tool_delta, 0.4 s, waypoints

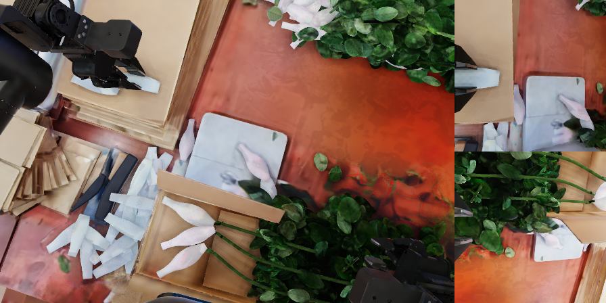R 230 789 5, -26 87 42, 30 -34 89, 24. L -168 872 312, 49 86 -13, -27 0 -96, 19. Camera 1002, 0 98 20, 100 0 0

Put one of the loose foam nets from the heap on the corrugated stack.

R500500499500500500499 L495496510500500500496
